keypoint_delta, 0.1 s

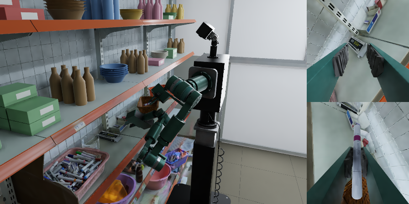R -26 648 1759, -75 57 -35, -65 -51 56, 15. L -158 639 1328, -64 52 56, 74 61 29, 32. Camera 779, 0 34 94, 100 0 0

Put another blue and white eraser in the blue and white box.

R504500511490492510510508494 L500500493490501491497507490
